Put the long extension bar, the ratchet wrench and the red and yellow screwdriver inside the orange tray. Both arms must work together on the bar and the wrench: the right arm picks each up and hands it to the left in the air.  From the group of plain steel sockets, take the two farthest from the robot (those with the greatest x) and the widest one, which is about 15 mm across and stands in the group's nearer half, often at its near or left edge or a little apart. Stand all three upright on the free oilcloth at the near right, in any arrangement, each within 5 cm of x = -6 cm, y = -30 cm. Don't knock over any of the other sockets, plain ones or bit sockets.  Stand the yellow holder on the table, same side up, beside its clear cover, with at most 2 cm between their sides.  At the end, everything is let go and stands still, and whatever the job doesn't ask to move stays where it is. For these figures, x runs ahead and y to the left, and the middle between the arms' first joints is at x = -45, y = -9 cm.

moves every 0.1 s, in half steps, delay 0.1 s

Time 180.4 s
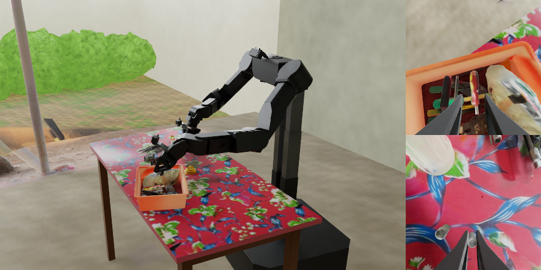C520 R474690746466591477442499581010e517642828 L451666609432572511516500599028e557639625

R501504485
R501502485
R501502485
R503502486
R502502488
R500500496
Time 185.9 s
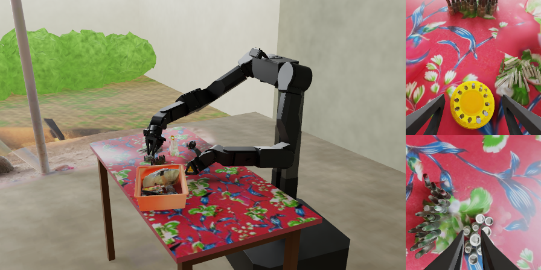C520 R432688700478585451409500541021e489630784 L483694666435566537550501587073e590669648

R500506506
R500506506
R500506506
R498504506 L498496499
R498504506
R498504506
hold
hold
R501500503
R500502504
R500500504
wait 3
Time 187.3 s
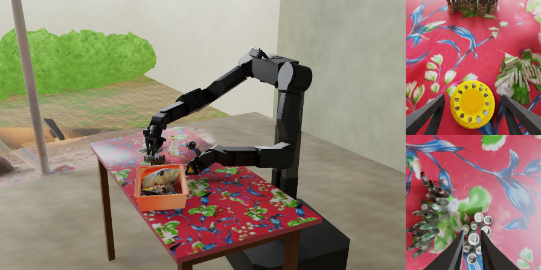C520 R432689700478585452409500542021e489630784 L483694666435566537550501587073e590669648

hold
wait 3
R501500498499500502479 L500500500500500500460
R501500498499500502479 L500500500500500500460
R500500500500500500486 L500500500502500501460
R501500498500500500486 L500500500500500500460
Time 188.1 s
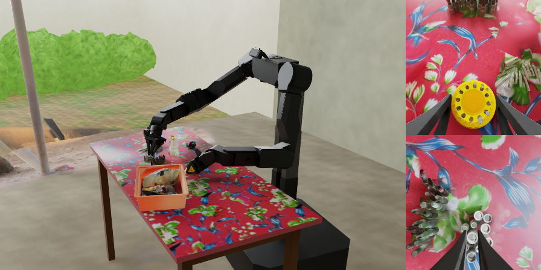C520 R432689701477585452409499542014e489630784 L483694666435566537550501587055e590669648

R501500498500500500486 L500500500500500500460
L498500499500500500460
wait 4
R500498500 L498478506
R497496501 L497454509
R496486500 L479450550
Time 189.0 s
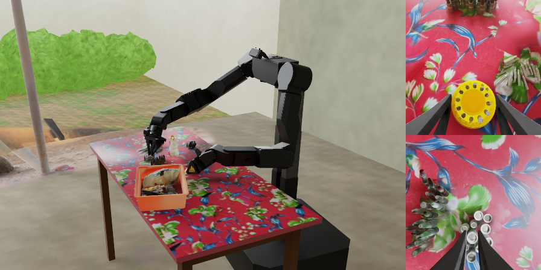C520 R432689701477585452409499542014e489630784 L484693666437568537550500587055e589670649

R496476500 L459450587502500507490
R494466500 L445460631504504508490
R493458497 L442470649504506508490
R490450492 L450478635502504505490
R490444488494500504490 L456482624
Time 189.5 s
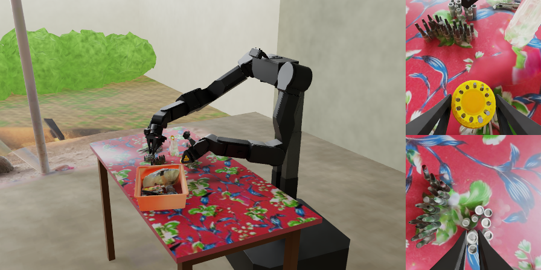C520 R433687702479586454409500541014e489630786 L475687687436568536549500587055e582672661

R488434508494506504490 L464500591
R490432533496510505490 L469516572e467492515
R494460579496518505490 L479528544e476492495
R506494611495524502490 L487530529
R535516628498528499490 L492524510
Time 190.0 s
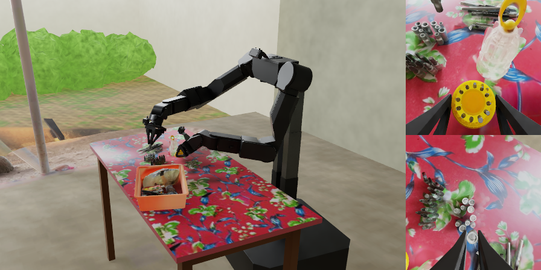C520 R431678712472585456414499551014e491630796 L468690705435566538550499587055e574672669

R552506624497530501490 L493520506
R578482595494526504490e580534607 L493506506
R593474582494524504490e584532595 L496500505e491492479
R612472561494522504490 L494494504e490492475
R618472555496522505490 L497496501
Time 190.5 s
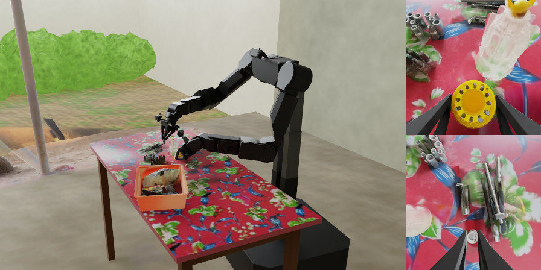C520 R447683743462586467434500575014e509638823 L467694706435567537549499587055e573671668

R617470535494520504490 L496494500
R616472526494518504490 L496494505
R578500508494510504490 L497494503
R543530499495502502490e543528505 L497496503e494494483
R509538499e526526495 L499496504e494494481
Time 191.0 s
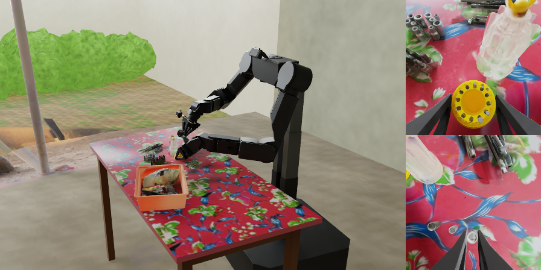C520 R472683753456586473447500585014e525642835 L467693706435566537549499587055e573670666

R500534494
R496522488 L502502494
R496520488
R500514487
R499506487
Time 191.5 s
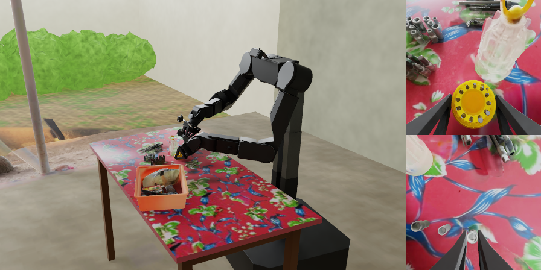C520 R472689754455585474448499586014e528644835 L467693706435566537550500587055e572670664

R500504487
R500504487 L500502504
R500504489
R498504489
R499504491
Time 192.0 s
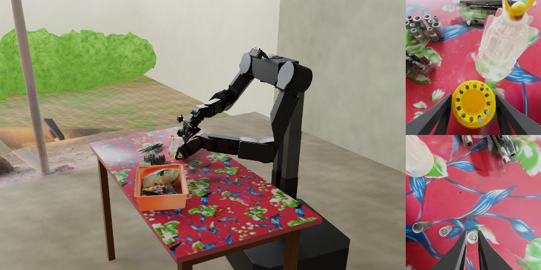C520 R472689754455585473449500586014e528645835 L467693706435567537550500587055e572670664

R500504496
hold
hold
hold
R498500499500500500514 L500498500500500500519
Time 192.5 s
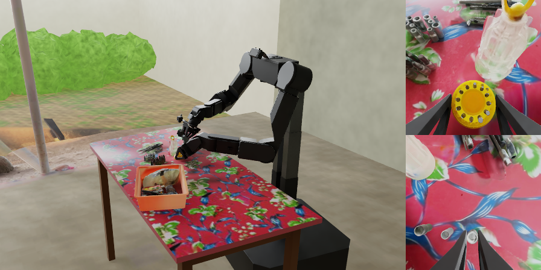C520 R472689753454585472449500586014e528646834 L467693706435566537550500587055e572670664

R500502500500500500512 L500500500500500500519
R500500500500500500511 L500500500500500500517
R501494496
R501494496
R501494496
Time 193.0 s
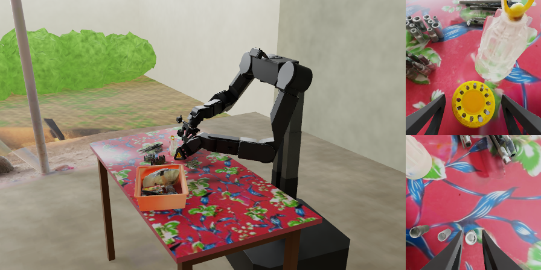C520 R471690753455585473449500586024e528645834 L467693706435566537550500587071e572670663

R501496498
R503476499 L503490497
R503458499 L508482495
R503436510 L520470486
R499424525 L531460480
R502416546502500507500 L541448464
R503412550502502507500 L545440455
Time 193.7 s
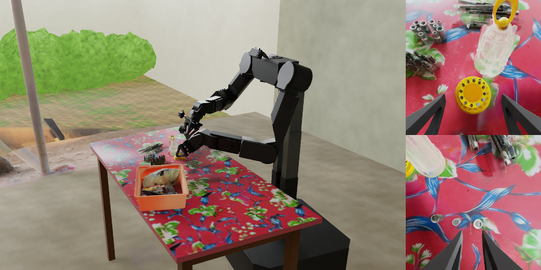C520 R475681754457586472448502585024e528643836 L471688704436567538551500586071e574670661

R505430538 L538428444500496504500
R505452527 L532422444500496506500
R504478518 L523440455500498506500e519494467
R498488516 L516460468e514494473
R495496513 L510482480
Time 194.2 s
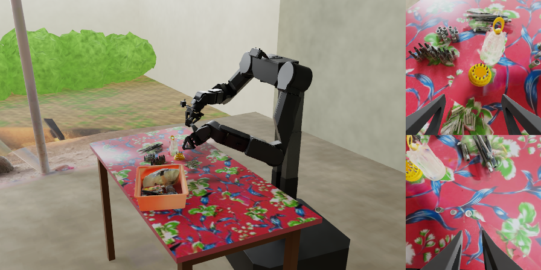C520 R477669759455585472448501585024e528636842 L479674694436567538551500586071e580670655

R496496511 L503488491
R496496511 L500494494
R496496511 L500496494
R496496511 L501496492
R497498507 L501496492
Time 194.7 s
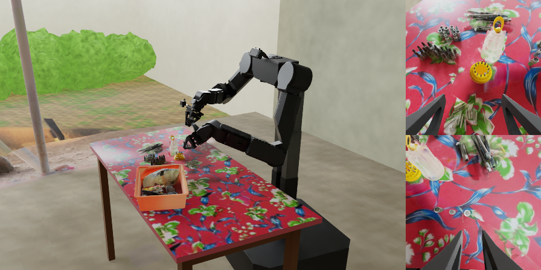C520 R476669760454585473448500586024e528635842 L480673693436567538551500586071e581670654

L500496494
L501498496
L501498498
hold
hold
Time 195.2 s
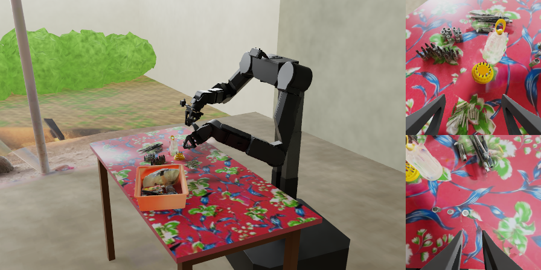C520 R476669760454585473449500586024e528635843 L480672693435566537550501587071e581670654

hold
hold
hold
hold
hold
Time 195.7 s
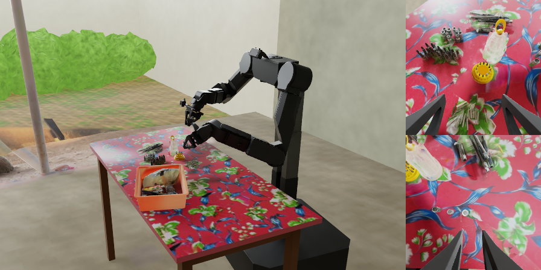C520 R476669761454585473449500586024e528635843 L480672693435566537550501587071e581670654

hold
hold
hold
hold
hold
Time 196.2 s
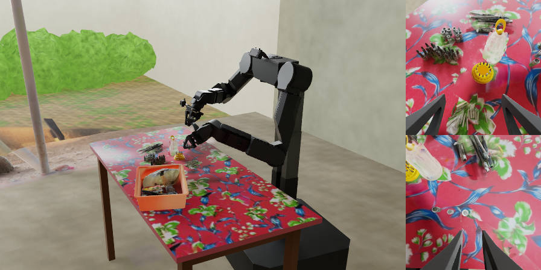C520 R476669761454585473449500586024e528635843 L480672693435566537550501587071e581670654

done
